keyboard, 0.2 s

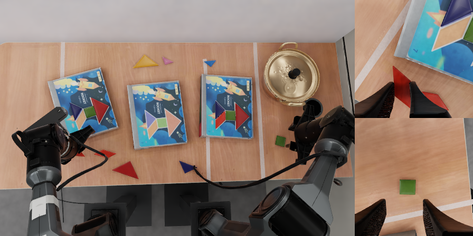R 382 776 94, -1 100 -2, -23 -2 -97, 44. L -229 797 58, -2 100 -1, 76 2 65, 20. Camera 853, 7 98 19, 100 -7 0

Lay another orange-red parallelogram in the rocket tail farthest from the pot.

L> d1 f1 w25 e18 j1 x7
